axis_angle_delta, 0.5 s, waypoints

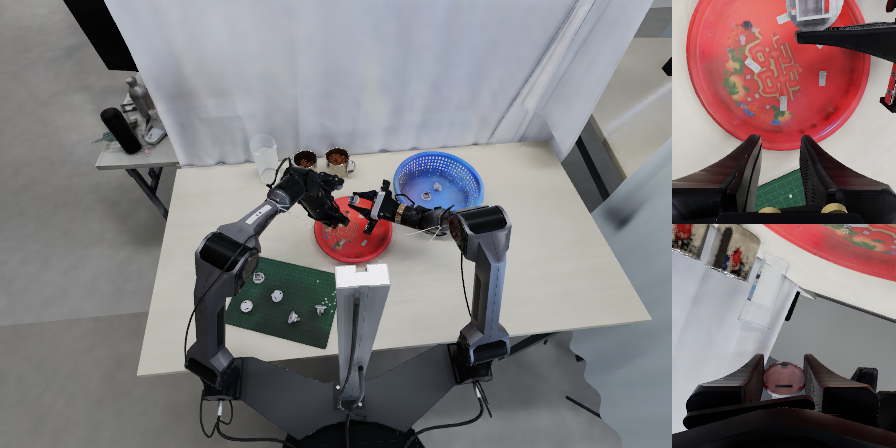R 436 -57 142, 51 84 -20, -83 42 -37, 33. L 372 19 138, 10 -28 -95, -62 -77 16, 31. Camera -161 35 972, 53 -3 -85, -6 -100 0

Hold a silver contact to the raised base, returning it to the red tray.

right position: 2.5 -4.0 1.9; rotation: -0.51 -0.66 0.55 4.3; gripper: 0.0
left position: 0.1 -2.2 -6.1; rotation: 0.91 -0.42 -0.02 7.0; gripper: 2.5
